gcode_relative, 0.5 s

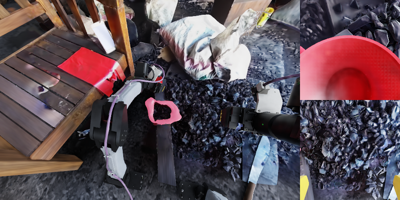R 269 -234 319, 47 -1 -88, -2 -100 0, 93. L 529 90 104, 55 -41 -73, -53 -84 7, 76. Camera 102 21 700, 45 14 -88, 16 -98 -7

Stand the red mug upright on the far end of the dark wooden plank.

T2 G91 G1 X0.6 Y0.2 Z-7.6 A0.0 B-0.2 C-0.1 S68.6
